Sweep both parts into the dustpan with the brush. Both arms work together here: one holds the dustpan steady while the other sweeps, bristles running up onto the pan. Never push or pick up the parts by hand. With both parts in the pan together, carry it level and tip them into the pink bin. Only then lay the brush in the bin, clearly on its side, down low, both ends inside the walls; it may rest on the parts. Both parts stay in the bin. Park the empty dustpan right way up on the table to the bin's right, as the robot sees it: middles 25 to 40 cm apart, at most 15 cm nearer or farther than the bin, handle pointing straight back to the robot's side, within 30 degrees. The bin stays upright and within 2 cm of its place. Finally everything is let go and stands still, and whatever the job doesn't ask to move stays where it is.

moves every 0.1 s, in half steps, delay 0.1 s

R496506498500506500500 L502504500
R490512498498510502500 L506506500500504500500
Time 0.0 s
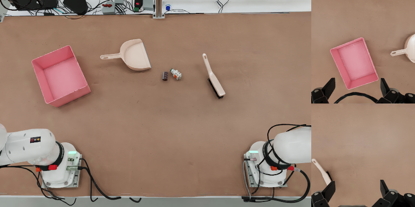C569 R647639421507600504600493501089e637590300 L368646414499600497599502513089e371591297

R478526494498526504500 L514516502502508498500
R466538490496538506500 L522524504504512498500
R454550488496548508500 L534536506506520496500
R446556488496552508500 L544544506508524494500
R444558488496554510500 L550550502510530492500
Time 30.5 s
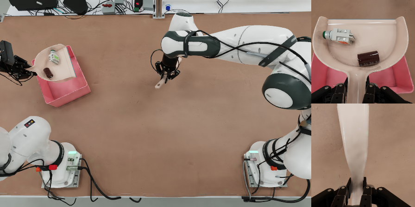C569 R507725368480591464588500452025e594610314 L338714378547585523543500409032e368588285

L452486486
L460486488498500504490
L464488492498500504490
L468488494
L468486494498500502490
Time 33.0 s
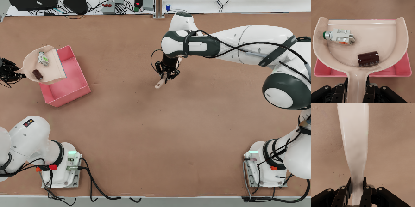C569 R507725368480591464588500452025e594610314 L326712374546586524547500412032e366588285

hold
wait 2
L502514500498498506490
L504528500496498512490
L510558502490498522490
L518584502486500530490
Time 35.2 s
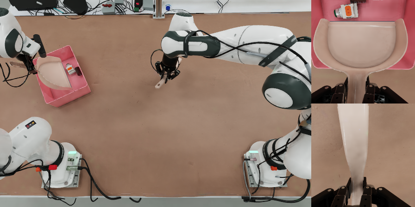C569 R507725368480591464588500452025e594610314 L336713379479597490547501412032e378588285

L496498492
L498498492
L498498494
L498498494
L498496496
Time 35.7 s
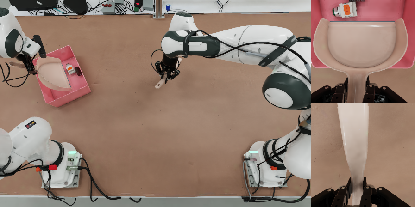C569 R507725368480591464588500452025e594610314 L336713378478597489547501412032e378588285

L496496496
L496496496
L498498498
hold
hold
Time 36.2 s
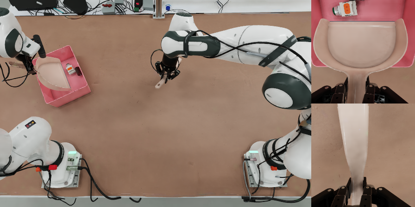C569 R507725368480591464588500452025e594610314 L335712378477597489547501412032e378588285

hold
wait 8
L496488500504500494490
L492476498506500490490
L486450494512498478490
L480426490518498468490
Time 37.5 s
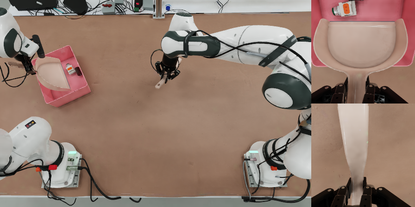C569 R507725368480591464588500452025e594610314 L334711377480597490546500411032e379588283

L484428488516498470490
L498418486520494466490
L518414490522492460490
L556438496522484464490
L582462500520478472490
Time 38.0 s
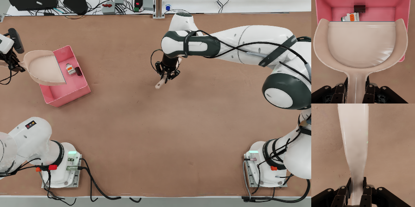C569 R507725368480591464588500452025e594610314 L330698374499600501549501413032e384588275

L606488505516474480490
L592504501510478486490
L590512499510476490490
L588514503510472490490
L598516507512468492490
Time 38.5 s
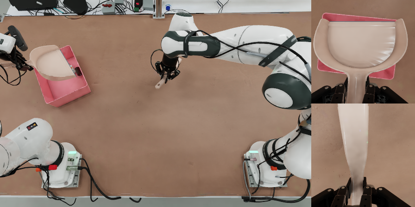C569 R507725368480591464588500452025e594610314 L345696374508599509558502419032e390589266

L584514507512472492490
L586512505512470494490
L588512505512468492490
L598512505514466492490
L584510505512472494490
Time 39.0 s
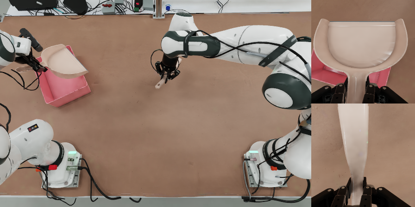C569 R507725368480591464588500452025e594610314 L360699374510598515570504429032e395592259

L586510503512470494490
L588510503512468492490
L596510505514466492490
L582508504512472492490
L584508505512472492490
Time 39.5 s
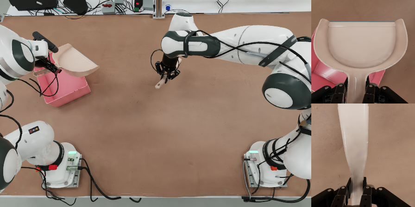C569 R507725368480591464588500452025e594610314 L375702374509597521580506441032e399594252

L588506505512470490490
L598508505514466490490
L584506505512472492490
L586506503512472492490
L590506503512470490490
